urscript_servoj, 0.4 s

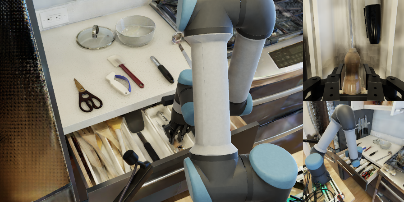R joints -201 -51 133 -170 -83 -21, 440 7 -117, 0 14 -99, 0 -99 -14, 28. Camera -374 508 982, 65 -32 -69, -44 -90 0
servoj([-3.5116, -0.8830, 2.3215, -2.9614, -1.4441, -0.3704])
rq_move(172)

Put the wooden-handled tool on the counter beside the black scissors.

servoj([-3.4781, -0.8680, 2.3248, -2.9994, -1.4901, -0.3345])
rq_move(171)
